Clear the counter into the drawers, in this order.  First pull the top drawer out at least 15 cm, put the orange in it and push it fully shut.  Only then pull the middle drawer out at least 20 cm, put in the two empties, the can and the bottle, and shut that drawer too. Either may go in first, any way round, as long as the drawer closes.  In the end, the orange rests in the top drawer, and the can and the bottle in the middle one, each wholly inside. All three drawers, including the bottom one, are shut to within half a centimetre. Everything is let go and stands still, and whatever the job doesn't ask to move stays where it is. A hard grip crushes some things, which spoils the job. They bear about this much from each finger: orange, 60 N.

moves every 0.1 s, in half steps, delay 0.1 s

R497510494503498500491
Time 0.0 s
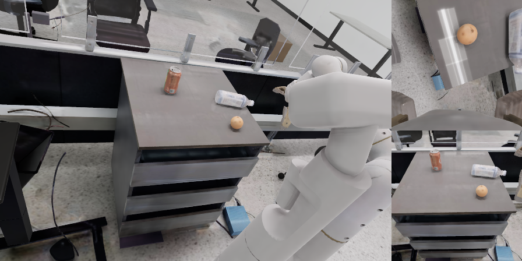C540 R625637456481595525502525403177e662600352

R494518486504498498491
R494520480506498497495
R495514485
R497514486506498500481
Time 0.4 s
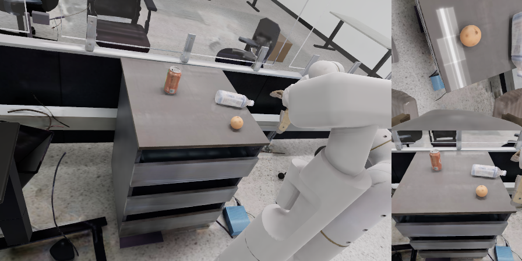C540 R624641454482595527503528404169e662599348

R495518485507498498481
R495520479507498498489
R494520480507498498500
R494520480506498497500
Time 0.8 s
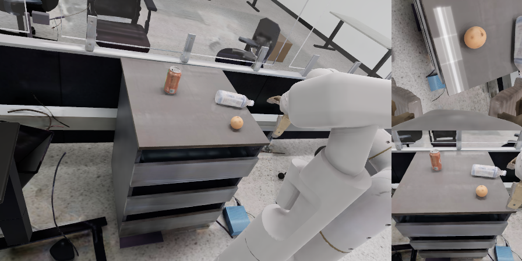C540 R622645451482593531505532406150e662599342

R494520480506498497500
R494518483507498498500
R497518483507498498478
R495520482506498500478
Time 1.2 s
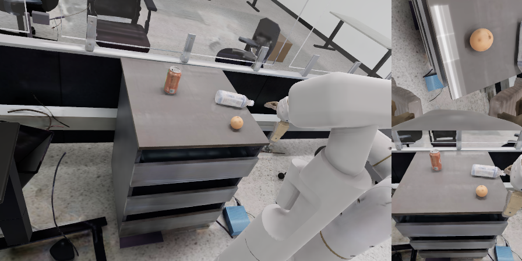C540 R621650448482592534507536407141e661598336

R494520480504498498488
R494520480506498497500
R492520482507496498500
R495520482507498498500
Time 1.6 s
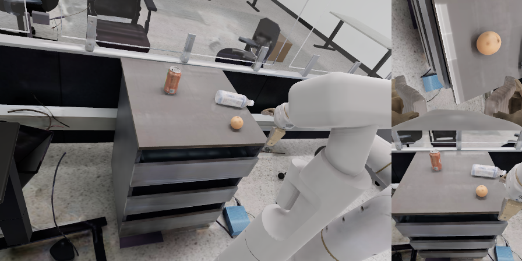C540 R619654444482591537510539409129e661598330

R494520480507498498500
R494516483506498497500
R494516483504498498478
R494520483506498500478
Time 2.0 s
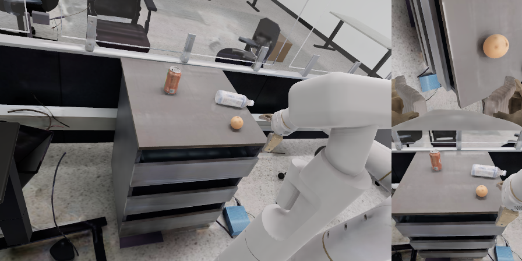C540 R617658441483590541511543410119e659598324

R495522482507498498488
R494520480507498498500
R492520482507498498500
R492520482506498497500
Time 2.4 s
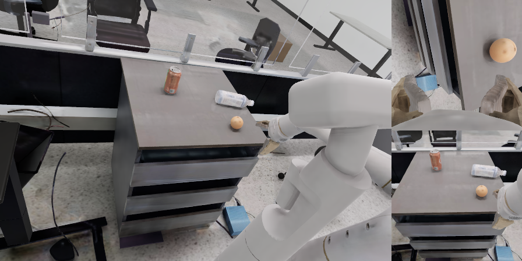C540 R616663438483588544513547413108e658598319

R492520482506498497500
R495518485507498498500
R495518485506498500478
R494520483504498498478
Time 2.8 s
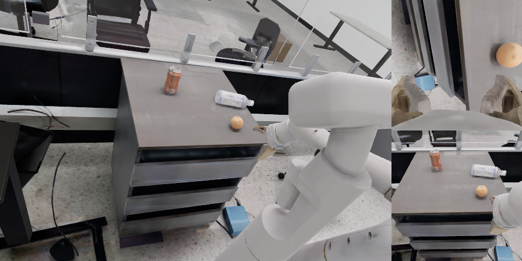C540 R614667435483586547515550415098e657599314

R492522482506496497488
R492520482507496498500
R494520483507498498500
R494520483507498498500
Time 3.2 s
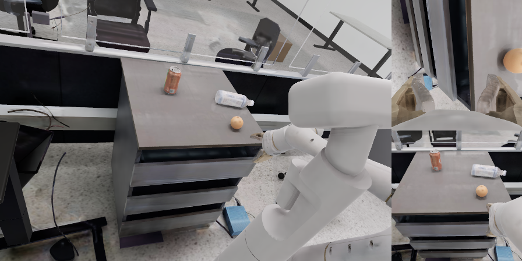C540 R612672432483585550518553417087e656599310

R494522483506498497500
R494518483506498497500
R494520489506498497480
R493524493507498498480
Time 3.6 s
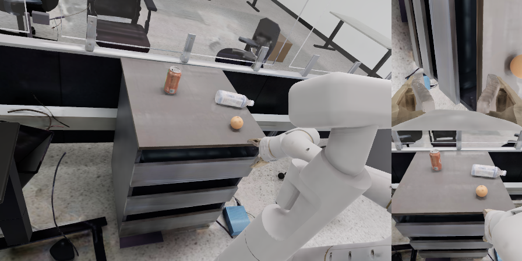C540 R611676429483583553520556419078e654600306

R493526493507498498489
R493526493506498497500
R493526493506498497500
R493526493504496498500
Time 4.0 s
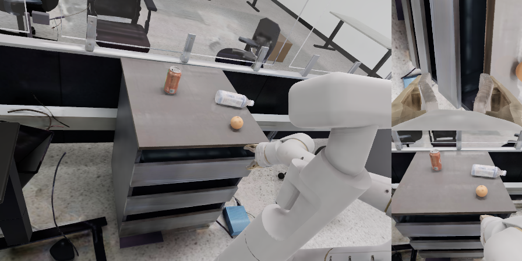C540 R609682428483581557521559422067e653600305

R494526495506496497500
R493522496506498497500
R494522500
R495524509
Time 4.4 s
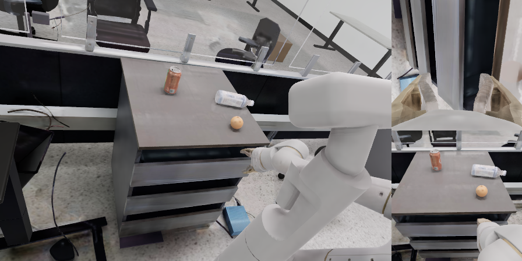C540 R607686428483579559523561425067e652600305

R493530510
R493530510
R493530510
R493530510
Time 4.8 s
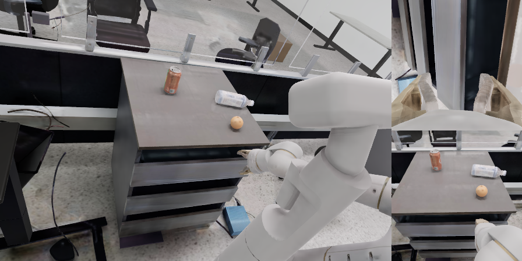C540 R606691430483579559523562425067e652599310

R493530510
R495526509
R493526510
R495526514
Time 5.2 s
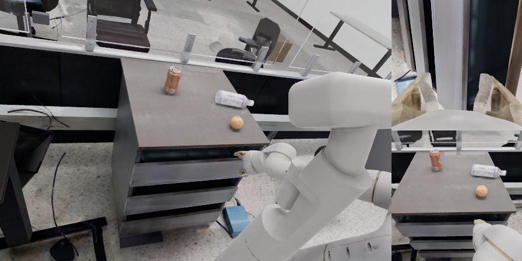C540 R605697433484579559523562425067e653598317

R493528516
R491530516
R489530514
R492530514
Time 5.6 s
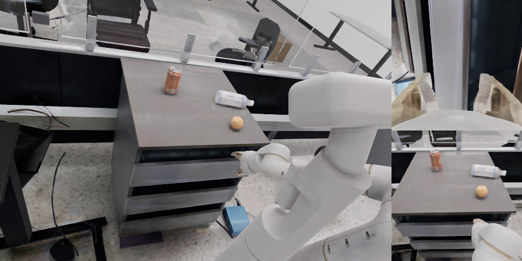C540 R603701436483579559523562425067e654598324

R492528514
R492526512
R492526512
R492526514
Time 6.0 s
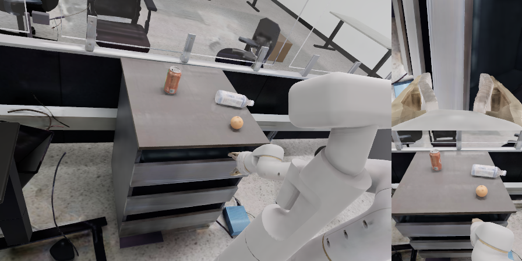C540 R602705439483579559523562425067e655598332

R492526514
R492524512
R493520510
R493518510
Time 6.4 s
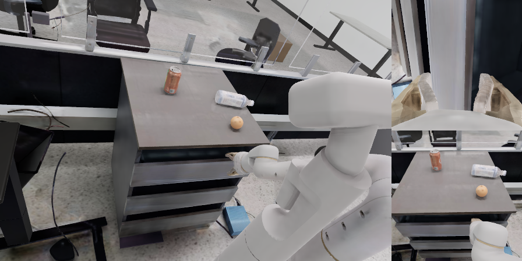C540 R601709441483579559523561425067e656598339

R495518509
R495516509
R496514507
R495512506
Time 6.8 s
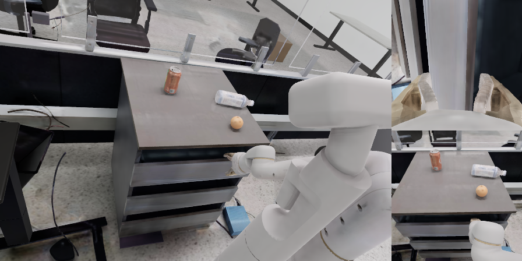C540 R600712443483579559523561424067e657599344

R495510506
R496508504
R496508504
R497510506
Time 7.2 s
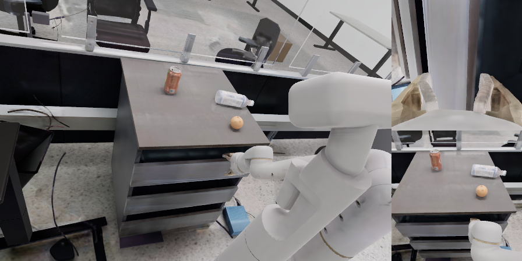C540 R600714444483579559523561424067e657599347

R496510507
R496510507
R497510506
R497510506
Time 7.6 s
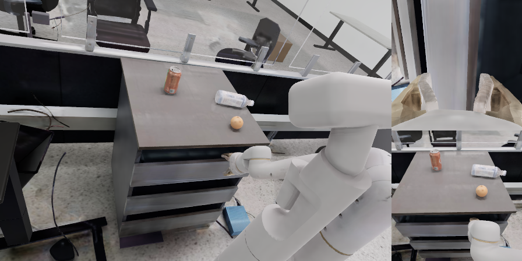C540 R599715445483579559523561425067e658600350

R497510506
R497510506
R497510506
R499506504
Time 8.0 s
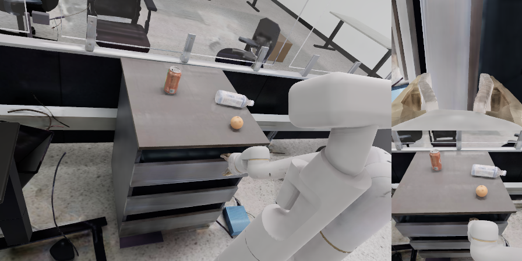C540 R599717446483579559524561424067e658600352

R500504503
hold
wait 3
R501500490
R505500480
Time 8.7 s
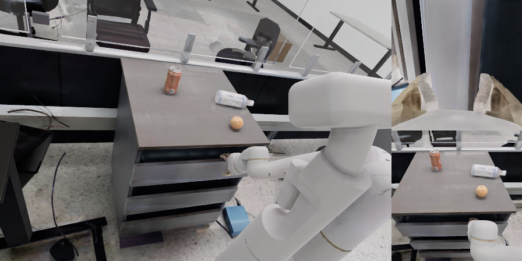C540 R599718446483579559524561424067e658600352

R508498474
R509498473
R510500469496500499500
R510500469491500497500
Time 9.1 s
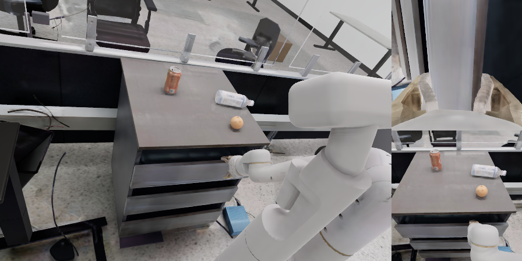C540 R600717440484580557524560423067e657599347

R508500477493500499500
R508500477493500499500
R510502471489500498500
R510502469487502496500
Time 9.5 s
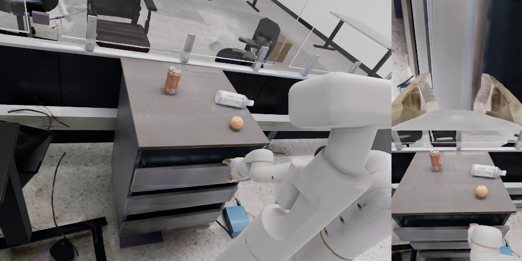C540 R601717436484584553525555420067e657599343

R512502470487502496500
R512502467487500496500
R509502476491500497500
R511502477491502497500
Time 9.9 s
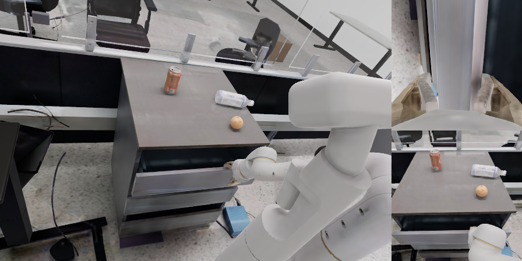C540 R603717431486588546526548416068e656598339

R512502473489502495500
R513502468487502496500
R515502467487500496500
R515502467487500496500
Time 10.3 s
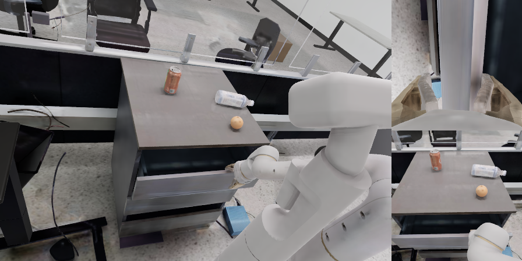C540 R604717426488591539527541413068e656598337

R515502467489502495500
R512502473491502497500
R512502473490502496500
R515502470489502495500
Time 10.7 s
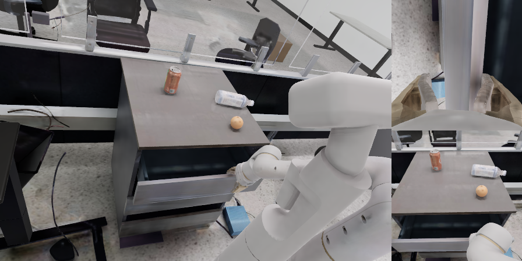C540 R606716420490594533528534410067e655598334

R515502467489500495500
R515504467487500496500
R513504466487502496500
R513502466487502496500
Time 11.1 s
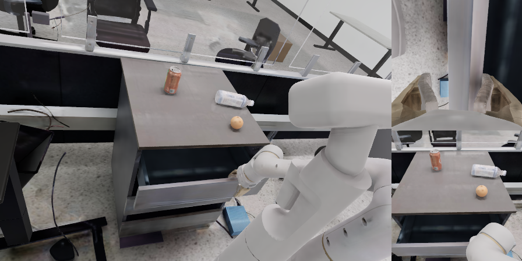C540 R607716415492597525528526408067e655598332

R512502473490500496500
R512502473490500496500
R512500470490502496500
R513500466489502495500
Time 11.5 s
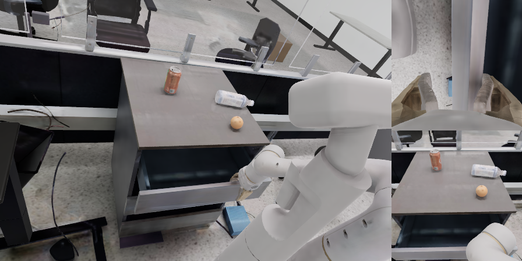C540 R609716409495598518529519406067e655598330

R513500466489500495500
R512502467487500496500
R512502467487500496500
R511502477491502497500
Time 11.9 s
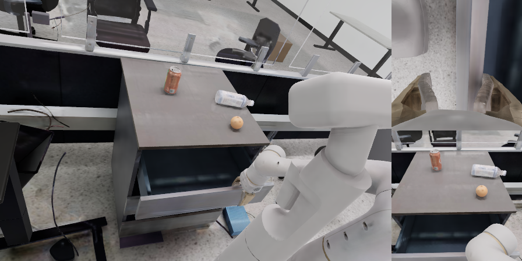C540 R611716403497599510530510405067e654598329

R509500476491502497500
R510500471490500496500
R513500466487500496500
R509500476491500497500
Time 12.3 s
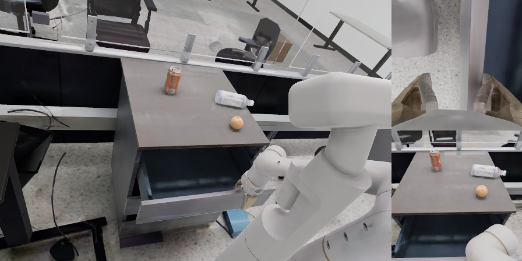C540 R613716398499600503530503405067e654597328

R505488489
R501476501
R499476504
R497476506
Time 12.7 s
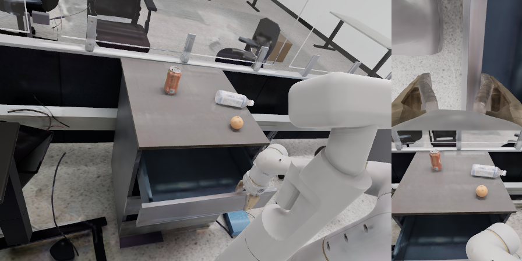C540 R613713398500600501530501405067e654597326

R499472507
R497470509
R496470507
R497476506
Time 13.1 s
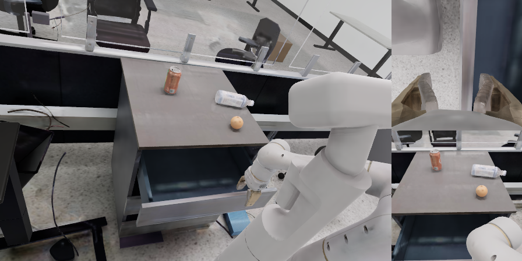C540 R613708399500600501529501404067e654597325

R497476506
R497474506
R495476506
R497486503
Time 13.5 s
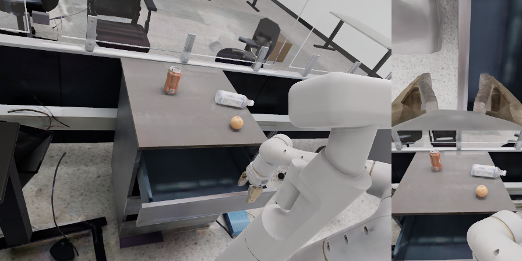C540 R612703400500600501529501404067e654597324

R499496501
R499498499
hold
R499488504500504503500
R499478513502506504500
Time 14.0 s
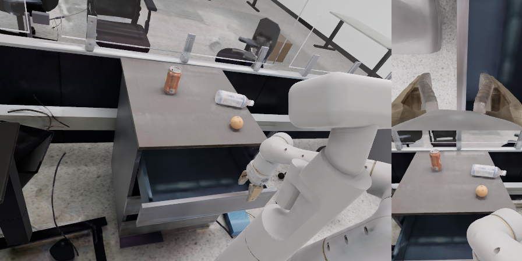C540 R612701401499600502528502404067e654597324

R499474516502506504500
R500482511500504503500
R500482511499506504506
R502480513500508506506
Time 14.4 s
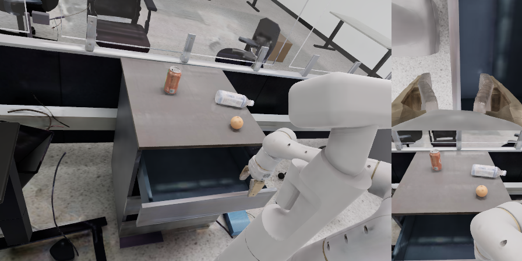C540 R612697404497600502525503403069e655598324

R500476514500508506500
R500476514500508506500
R499476516500506506500
R500476514500506506500
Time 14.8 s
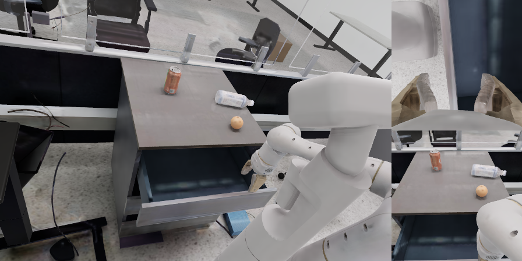C540 R612692407493600503521504402072e655598324

R499480513500506506500
R502480513500506506506
R500478514500508506506
R501476517500508506500
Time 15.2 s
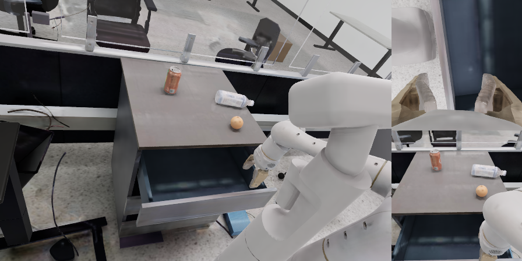C540 R612688410490599504516505401077e656598324

R499476516500506506500
R500476514500506506500
R500476514500508506500
R501476517500508506500
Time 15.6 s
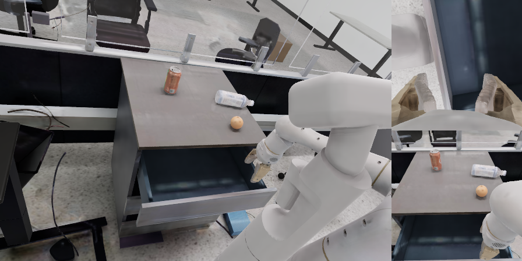C540 R612683413486599505512506401078e657598325

R500480514500506506500
R500482514500506506507
R501480517500508506507
R498480520500508506500
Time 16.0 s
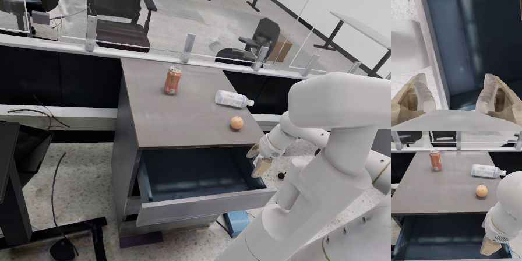C540 R612678417483598506507507400084e657598326

R498480520500506506500
R498480520500506506500
R498480520500508506500
R498480520500508506500
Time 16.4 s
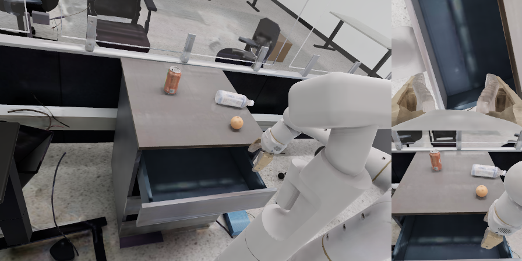C540 R612674421480598508501508400084e658598328

R498484517500506506500
R498486520500504506508
R498486523500504506508
R497486524500506506505
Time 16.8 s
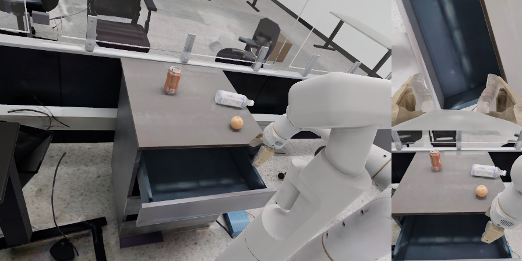C540 R611671425477597509497509400091e659598331

R497486524499506504500
R498488526499506504500
R497488527500506506500
R498488526500504506500
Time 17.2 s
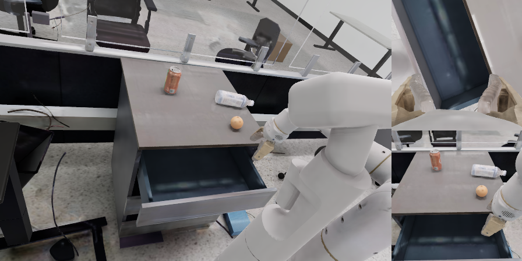C540 R611668430474596510492508401092e660599335

R498488523499504504500
R498492523499504504508
R497494527500504506508
R497494530500504506505
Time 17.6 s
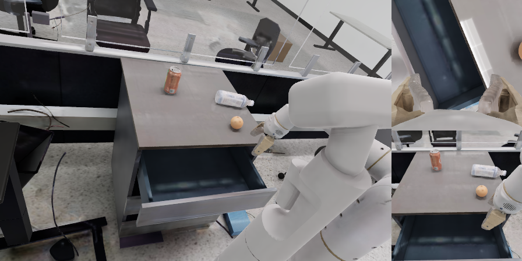C540 R610666435471595511489508401099e661599340

R497494530499504504500
R497496530499506504500
R495496528499506504500
R497494530500504506500
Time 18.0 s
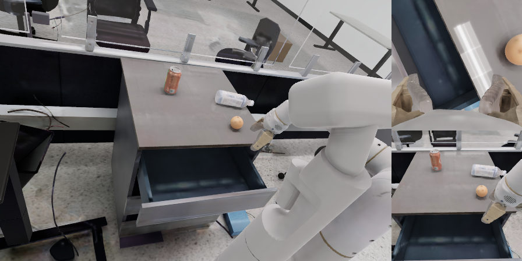C540 R610664441468594511484507401100e662600345

R495494526
R495498526499504504508
R495498528499504504508
R497500530499504504505
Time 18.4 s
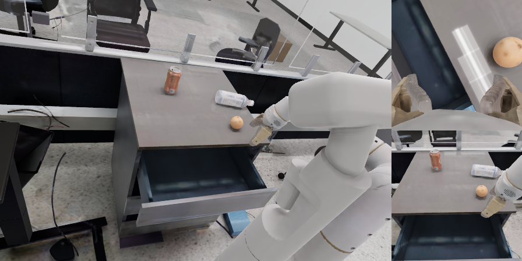C540 R609663447466593512482506402107e663601349

R497498530499504504500
R497498530499504504500
R497500530499504504500
R497500530499504504500
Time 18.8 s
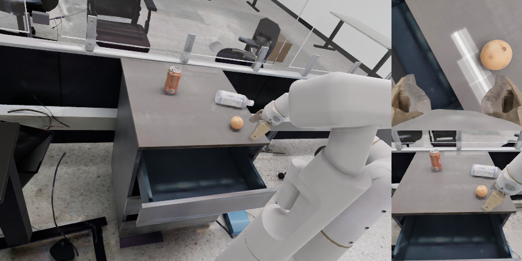C540 R608662452463592513479505402107e663602355

R497500524500504503500
R497500524500504503507
R497498527500504506507
R495498528500504506500
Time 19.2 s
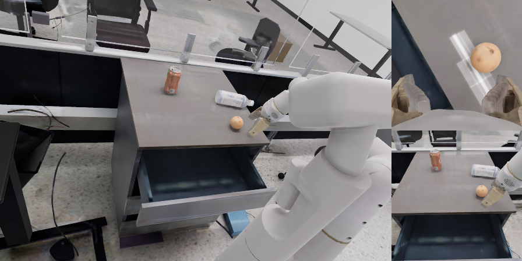C540 R608662458461591514476504403114e664603359

R495498526
R495498523500504503500
R496500519
R498500517500502503500
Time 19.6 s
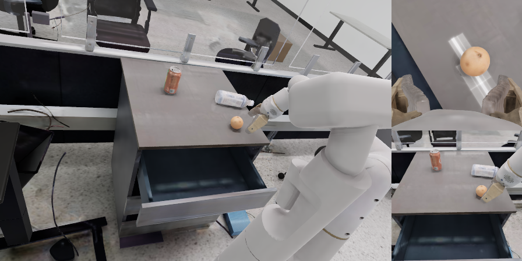C540 R608661462460590515473504404114e664604363

R498500517499502504500
R496500516
R496500513
R497500509499502501500
